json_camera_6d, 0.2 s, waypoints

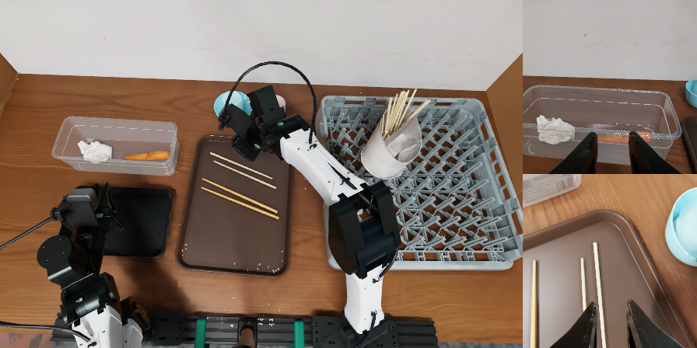R -64 -86 846, -54 1 84, 49 -81 32, 17. L -342 31 696, -4 -86 51, 100 -2 5, 19. Camera 869, 3 -43 -90
{"right": {"position": [-0.064, -0.086, 0.846], "rotation": [-0.684, -0.586, -0.435, 0.490, -0.810, 0.322], "gripper": 0.017}, "left": {"position": [-0.342, 0.031, 0.696], "rotation": [0.029, -0.511, -0.859, 0.999, -0.023, 0.047], "gripper": 0.019}}

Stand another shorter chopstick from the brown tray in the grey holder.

{"right": {"position": [-0.118, -0.071, 0.900], "rotation": [-0.777, -0.544, -0.316, 0.437, -0.828, 0.351], "gripper": 0.017}, "left": {"position": [-0.342, 0.031, 0.696], "rotation": [0.029, -0.510, -0.860, 0.999, -0.022, 0.047], "gripper": 0.020}}
